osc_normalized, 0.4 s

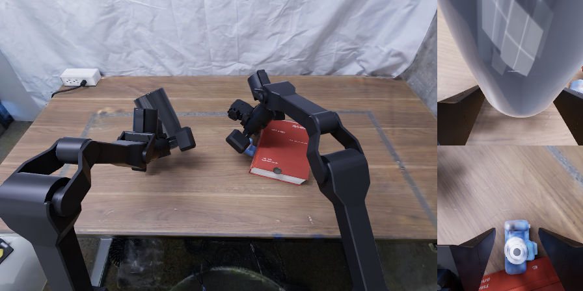R 526 -43 44, 26 39 -88, 83 -56 0, 62. L 484 170 57, 74 -19 -65, 7 -93 35, 78. Camera -67 12 638, 69 2 -73, 1 -100 -2

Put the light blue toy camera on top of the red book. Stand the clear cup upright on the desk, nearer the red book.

[0.020, 0.036, -0.128, -0.007, 0.001, -0.004, 0.50, 0.000, 0.000, 0.000, 0.000, 0.000, 0.000, -0.40]
